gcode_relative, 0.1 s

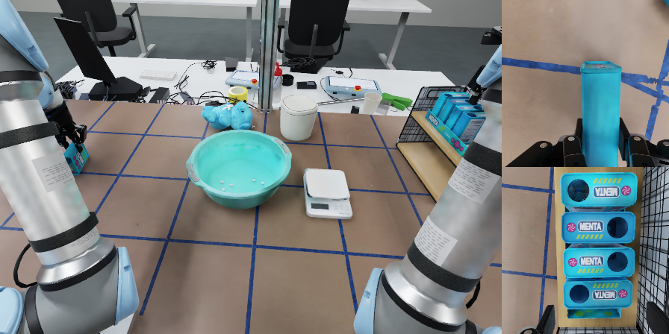R 624 -618 295, 1 0 -100, 14 -99 0, 88. L 599 634 67, 0 0 -100, -13 99 0, 34. Camera -111 -18 674, 74 5 -67, 7 -100 1

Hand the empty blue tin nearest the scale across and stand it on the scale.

T1 G91 G1 X-0.7 Y2.1 Z0.1 A0.1 B0.0 C-0.1 S88.0
T2 G91 G1 X-0.4 Y-0.7 Z9.1 A0.0 B0.0 C0.0 S0.1
